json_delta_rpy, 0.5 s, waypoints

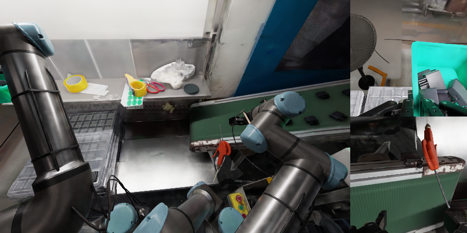R 378 -294 421, 48 0 -88, 0 100 0, 88. L 280 706 636, 6 58 -81, 98 11 15, 11. Camera -76 27 949, 68 0 -74, 4 -100 3

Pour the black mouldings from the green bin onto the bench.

{"left": {"position": {"x": -10.2, "y": -4.3, "z": 9.1}, "rotation": {"roll": 0.1, "pitch": -0.4, "yaw": -0.6}, "grip": 0.00}}
